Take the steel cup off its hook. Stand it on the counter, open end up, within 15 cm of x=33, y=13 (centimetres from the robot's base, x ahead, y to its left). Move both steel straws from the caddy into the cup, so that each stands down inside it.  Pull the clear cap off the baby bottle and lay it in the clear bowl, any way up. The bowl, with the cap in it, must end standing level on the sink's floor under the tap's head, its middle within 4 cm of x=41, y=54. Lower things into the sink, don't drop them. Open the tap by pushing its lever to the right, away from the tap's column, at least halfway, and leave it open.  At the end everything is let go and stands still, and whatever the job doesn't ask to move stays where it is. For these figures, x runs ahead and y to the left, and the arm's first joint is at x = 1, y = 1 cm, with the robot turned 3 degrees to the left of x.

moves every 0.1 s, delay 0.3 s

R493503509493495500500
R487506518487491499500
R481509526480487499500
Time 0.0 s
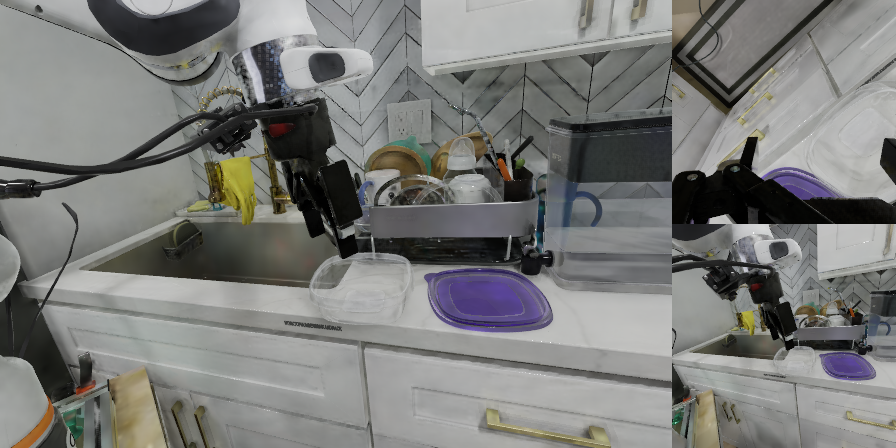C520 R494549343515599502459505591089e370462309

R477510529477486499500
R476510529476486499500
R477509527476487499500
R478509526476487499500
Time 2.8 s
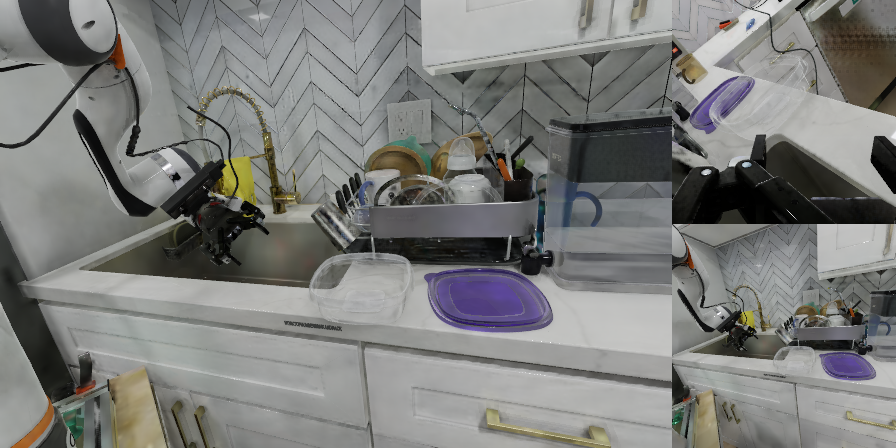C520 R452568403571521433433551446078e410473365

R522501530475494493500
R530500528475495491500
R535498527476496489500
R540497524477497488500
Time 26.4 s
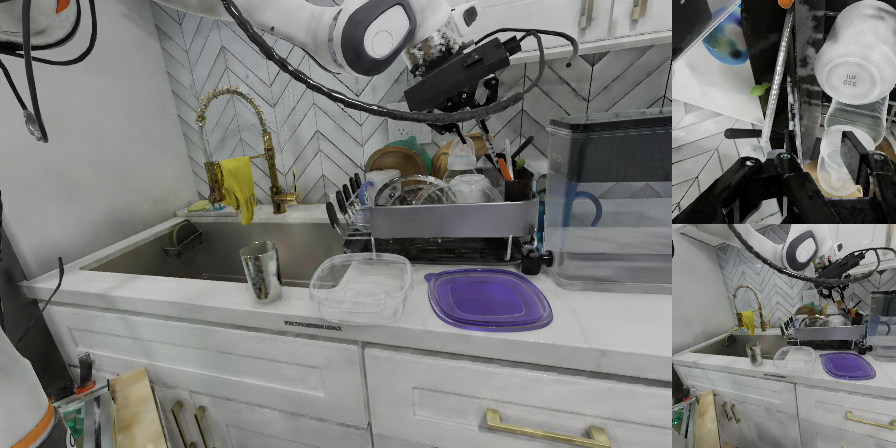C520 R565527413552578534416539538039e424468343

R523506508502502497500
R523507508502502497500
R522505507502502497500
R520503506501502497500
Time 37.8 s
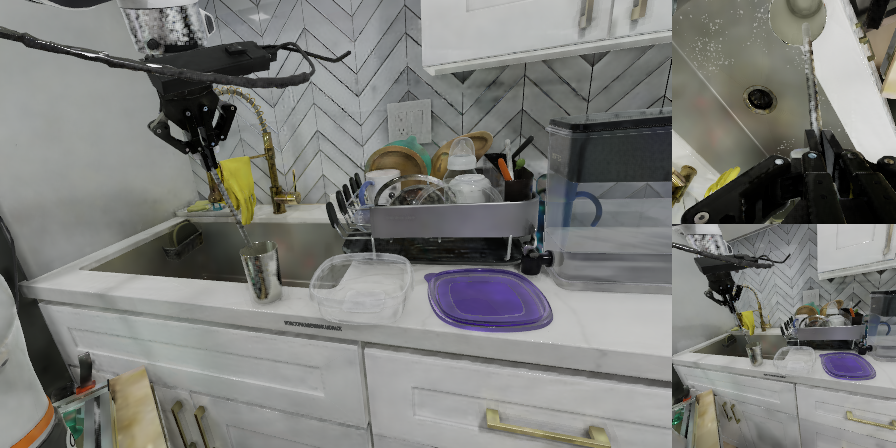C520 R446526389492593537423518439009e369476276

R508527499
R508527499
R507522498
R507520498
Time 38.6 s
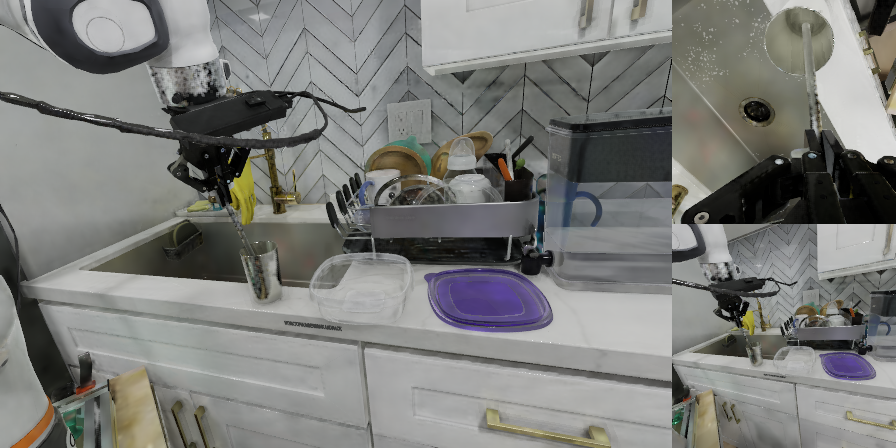C520 R448540389492593537423518439009e371475277

R506516498
R507516498
R506513498
R505510498
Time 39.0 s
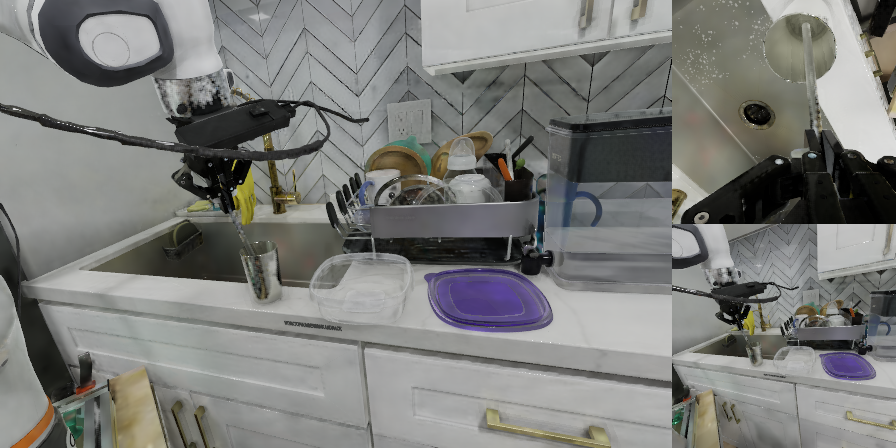C520 R449544389492593537423518439009e371474277

R505508498
R504507499
R504507499501501498536
R504507499501501498536
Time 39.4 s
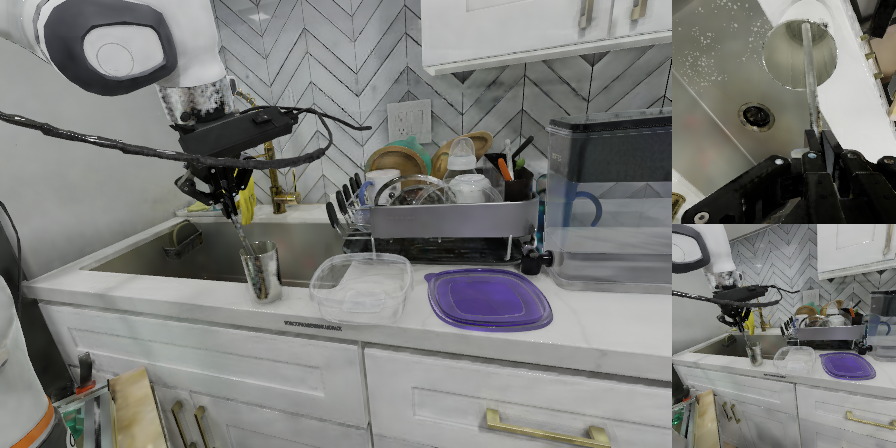C520 R449545388492593537423518439009e371474277

R503506498501501499535
R502504498501501499526
R501501499500501500517
R500499500500500500508
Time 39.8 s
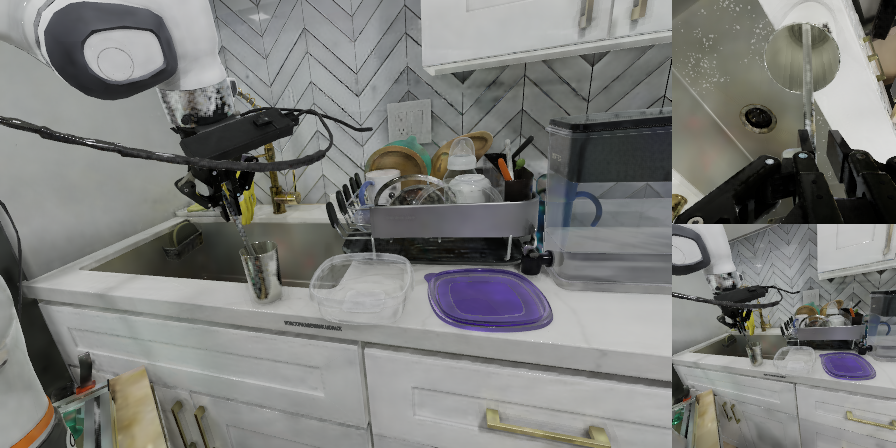C520 R450546388493592538423519439024e371474278

hold
R499498500
R499498500
R499498500
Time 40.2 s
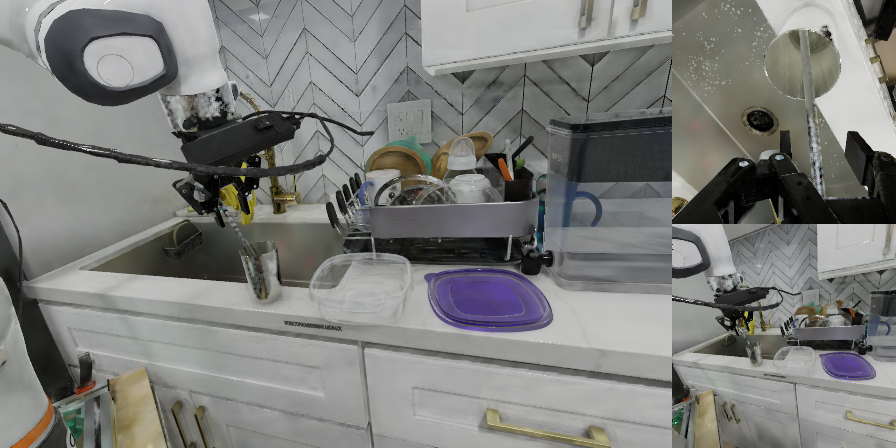C520 R450547388494592538423520440045e371474278

R499498500
R499498500
R499498500
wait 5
R506494488500502500500
R513489476500504501500
R515487472500504501500
R526487480501509501500
R535490490502512501500
R538493498501514502500
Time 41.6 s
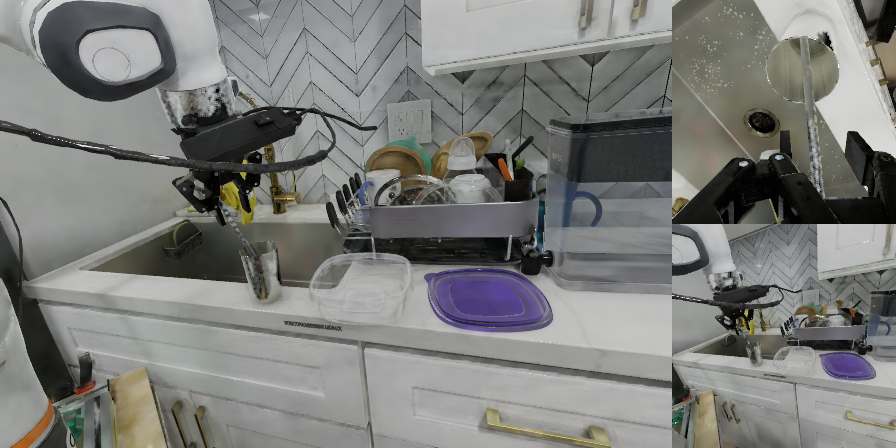C520 R453545384495592538421520441045e370475277

R545496505501517502500
R551498512500519502500
R555499515500520503500
R543501513500516503500
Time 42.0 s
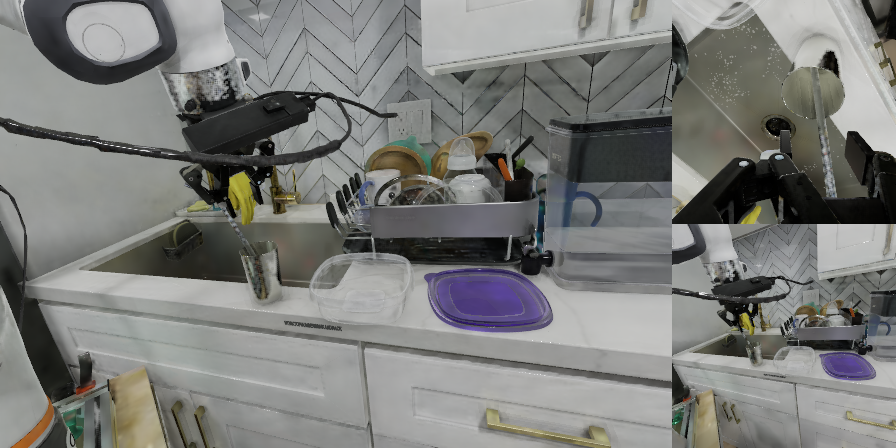C520 R461541381499591541416522450045e369474279

R544501514501516503500
R546500516502518503500
R551498517503520503500
R540500513502516503500
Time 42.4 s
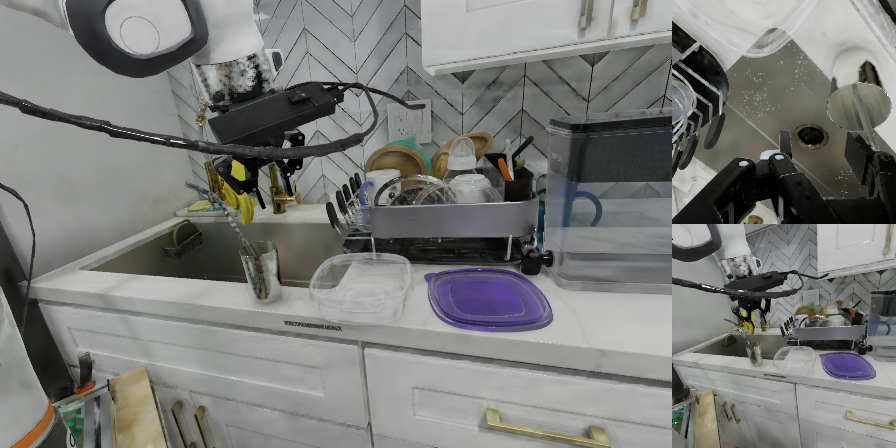C520 R472540383504591541410521462045e374469285

R543500514502516503500
R546500515502517503500
R552498516503519502500
R542500513502515502500
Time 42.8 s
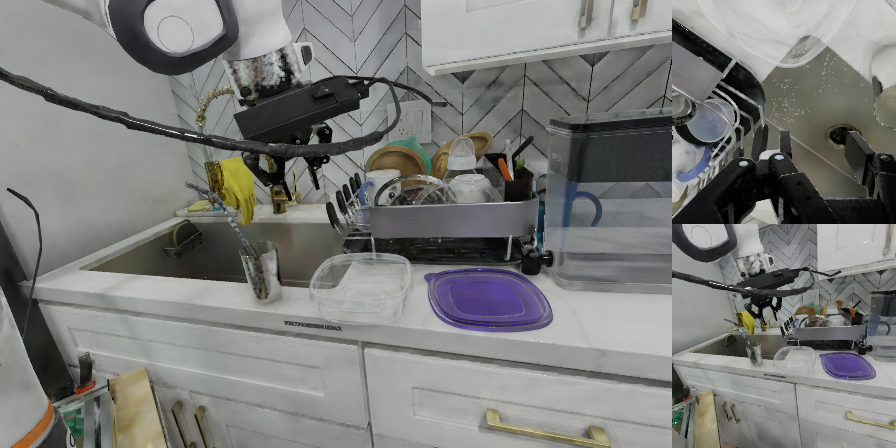C520 R483539386509590542406521475045e379465292

R544501514503515502500
R547501515503516501500
R553499517504518501500
R542501514503514501500
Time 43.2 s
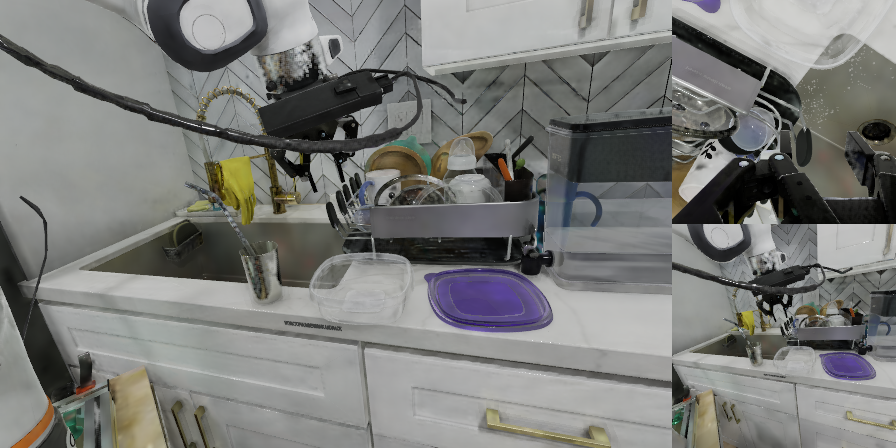C520 R494537389514590542403521488045e385462299

R544501515503514500500
R547501517504515499500
R552499518505517499500
R542501515504514499500
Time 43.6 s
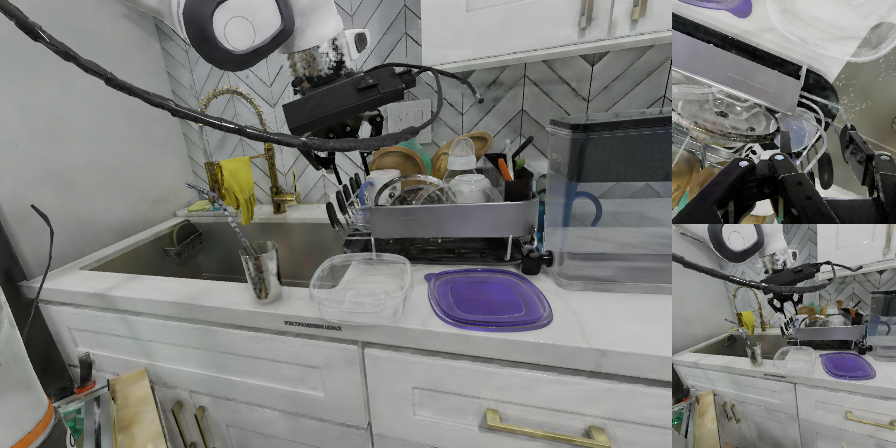C520 R505536392520589542402522500045e390460306

R545502516504514499500
R547501517505514498500
R553500518505515497500
R544502515504513498500
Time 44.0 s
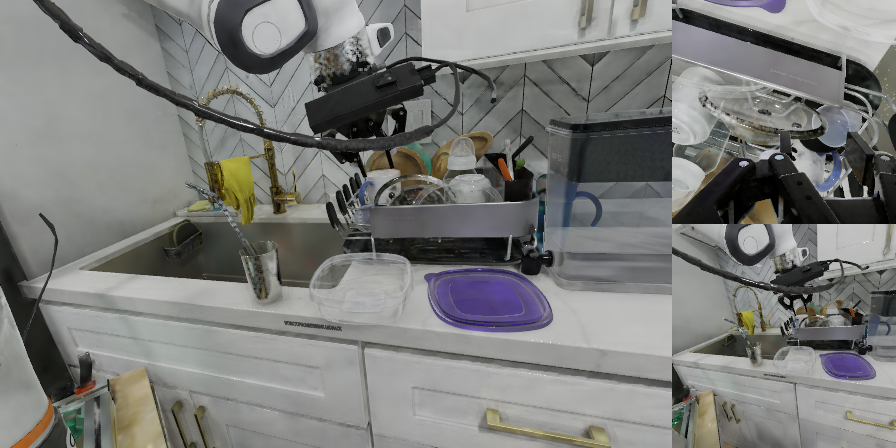C520 R516535395527587542404524512045e396459313

R545503517504513497495
R548502518505513496495
R553500520506514495500
R543502516505512497500
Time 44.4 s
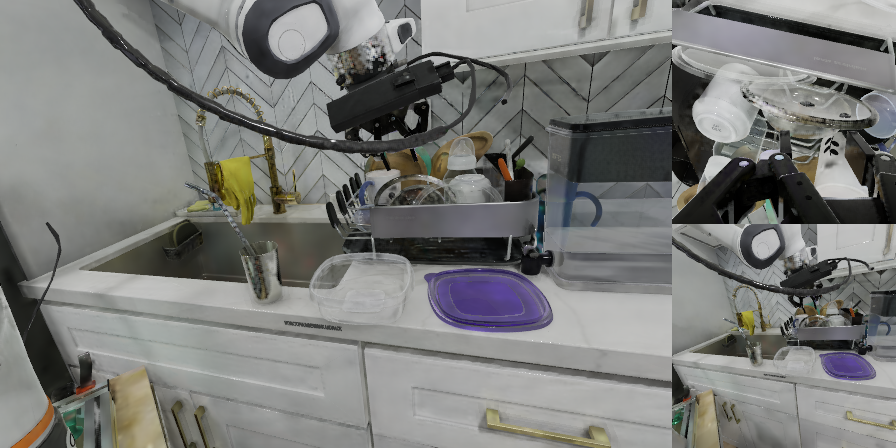C520 R528533399534584542407527523045e401459320

R545502517505512496500
R548502518506512495500
R553500519506513493500
R545502516505511495500
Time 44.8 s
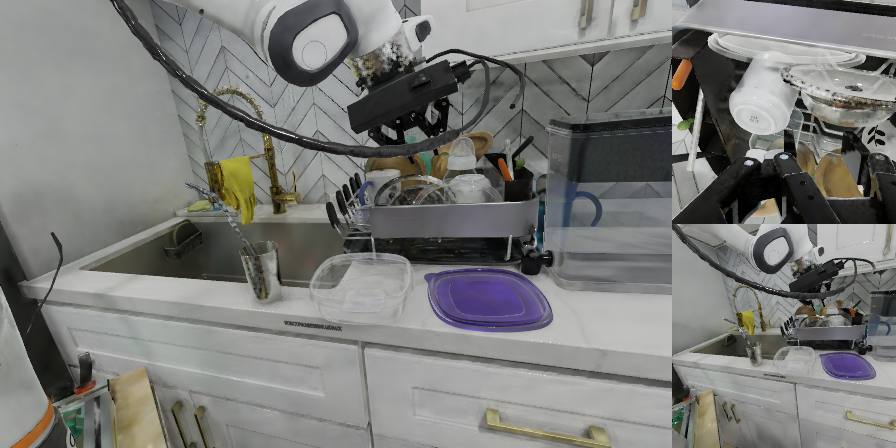C520 R540532403543580541411530534040e407460328

R547503516505511494500
R549502517506512493500
R552501517506513493500
R545503515505511494500
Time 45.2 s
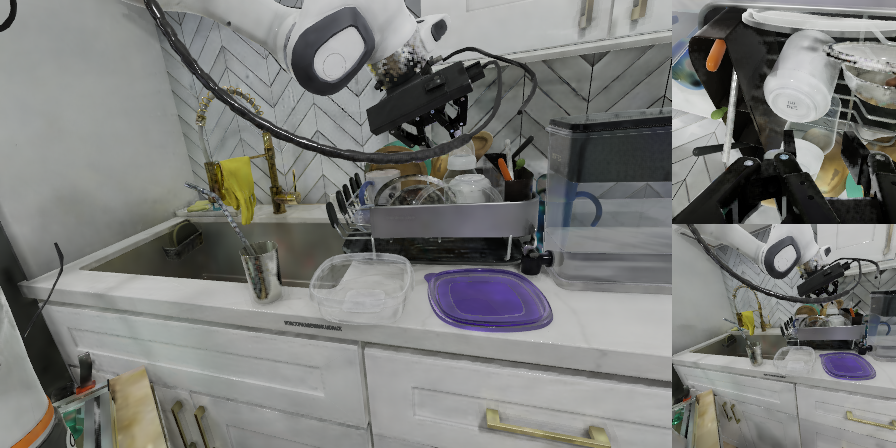C520 R551531407552576540416534542040e413462336

R543504513505510495495
R539504511505509495495
R537504508505509496500
R533504507505508496500
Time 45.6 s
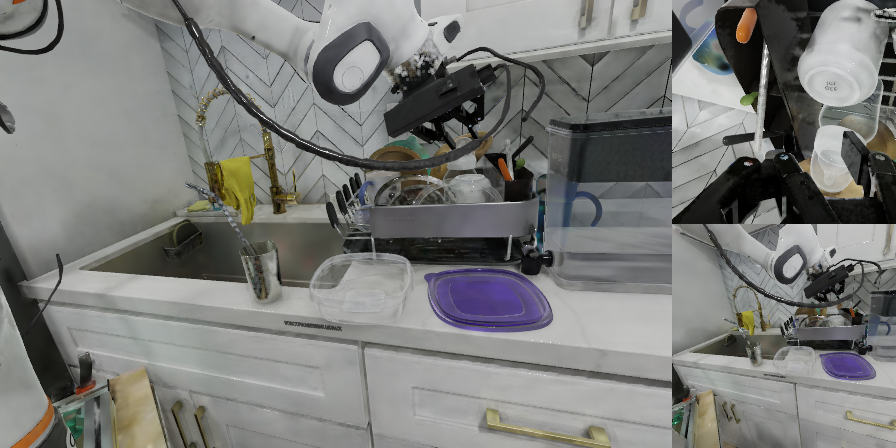C520 R562529411560570539422538550039e418465343

R529505506504507497500
R525505505504507497500
R522505505504506498500
R520505504504506498500
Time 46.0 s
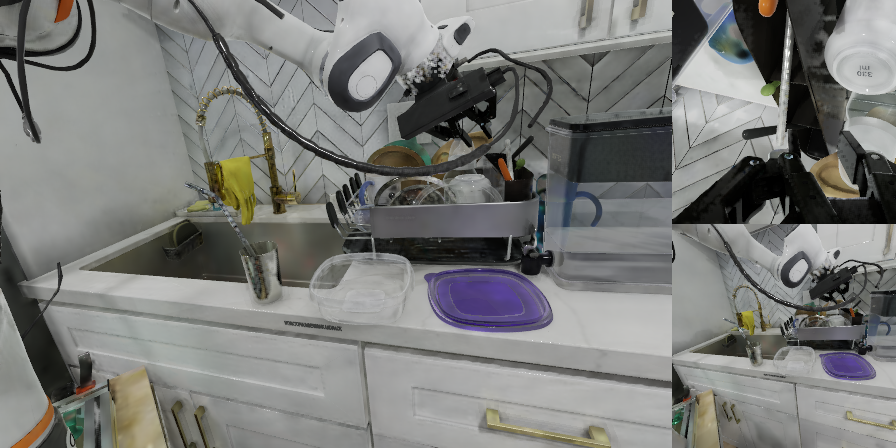C520 R568529413564567538426540554035e422468347

R520505503504506498500
R520505503504506498500
R517506502503505498500
R514507501503504499500
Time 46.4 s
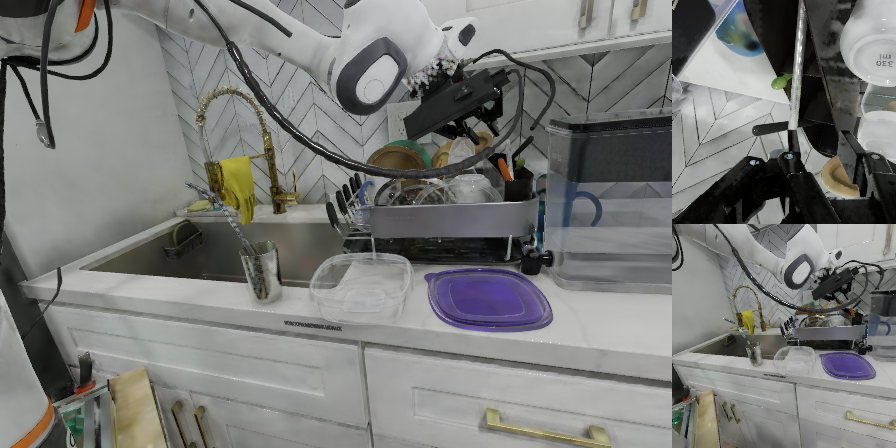C520 R572528415567565537429541557035e424470350

R512507500503504499500
R511507499503504500500
R510506498503504500500
R509507498503503500500
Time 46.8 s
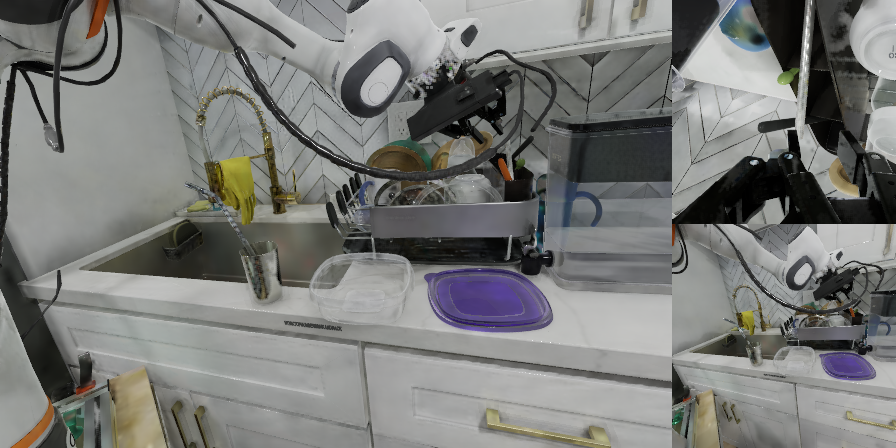C520 R574528416568564536430542558035e425472351

R508506499502503500500
R505505500
R503502502
hold
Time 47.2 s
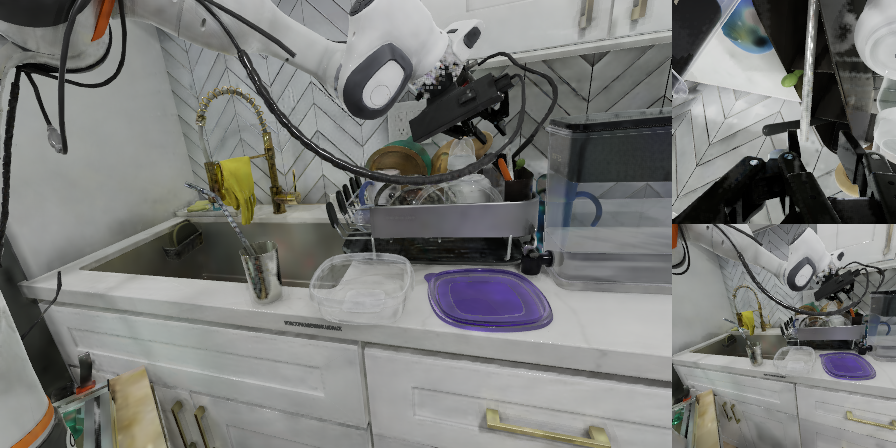C520 R576529415569563536431541560035e426472352

R499498501
R498498500
R498499499
R498500499
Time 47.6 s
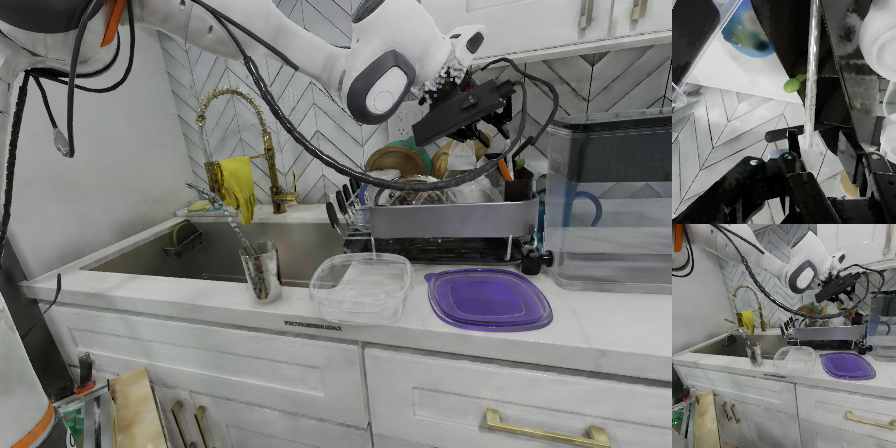C520 R577530415569563535432540562035e427473353

R498500499
R498500499
R498500499
R498500499
R498500499
R498500499
R498500499
R498500499
R498500500
R498500500
R498500500
R498500499
R498500499
R498501499
R498501499
R498501499
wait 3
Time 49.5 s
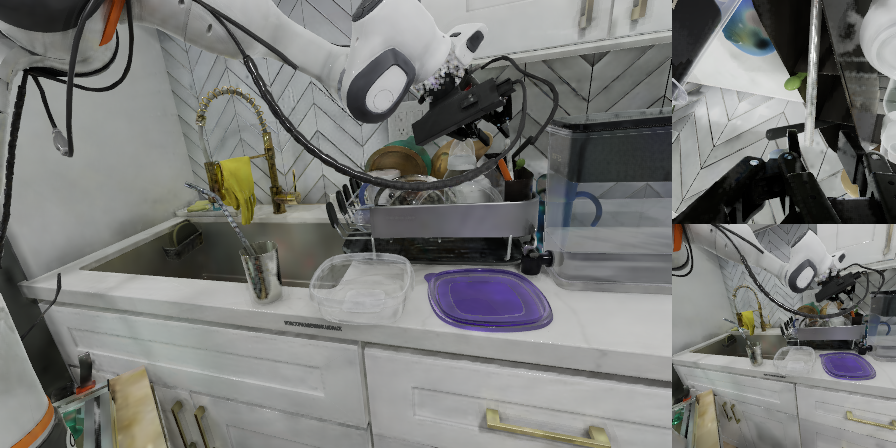C520 R577530415569563535432540562035e427473353

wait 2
R507507504
R513512507
R518516509
R519514507
R523512508
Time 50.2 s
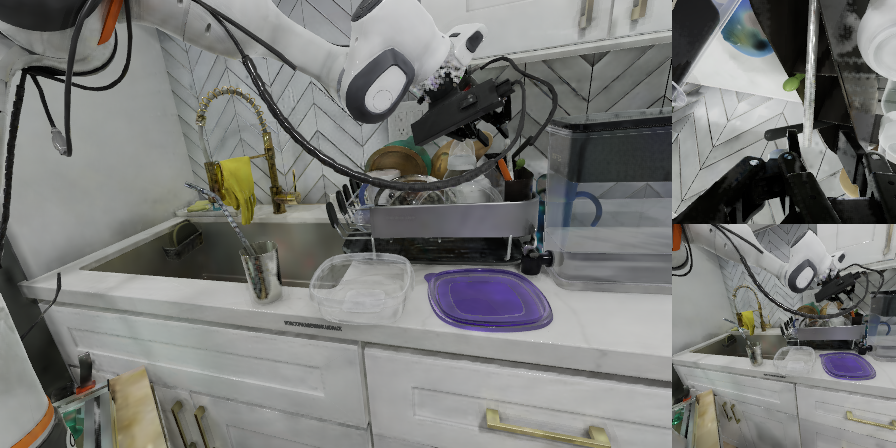C520 R576530415569563535432540562035e427473353

R524510509
R523509509
R523509509
R522509509
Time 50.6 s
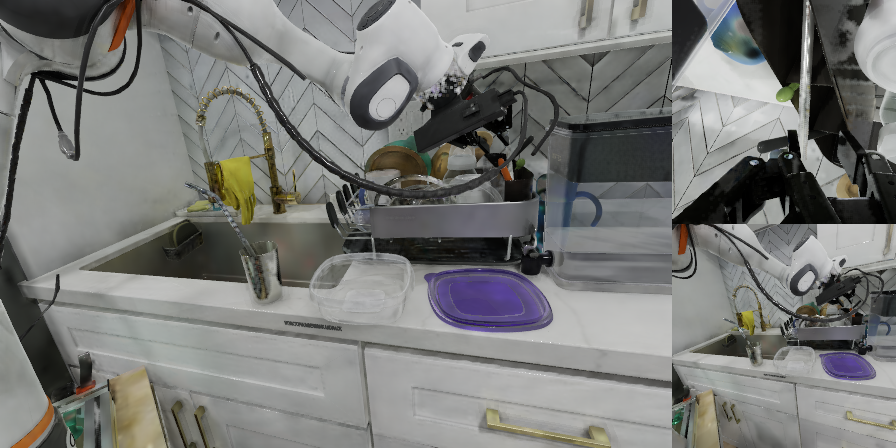C520 R578534416568564535432539561035e429475354

R521508508
R521508508
R519507508
R517505507
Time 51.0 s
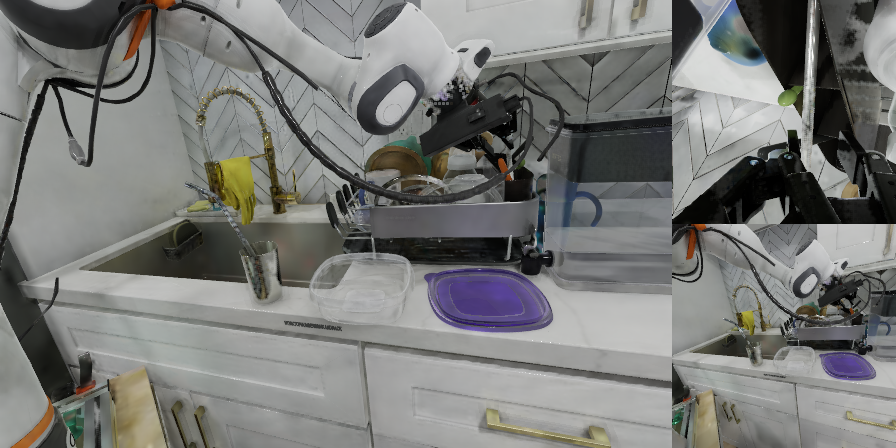C520 R581536418569564535432540561035e432477356

R514504506
R513503505
R512503505
R512503504501500500465
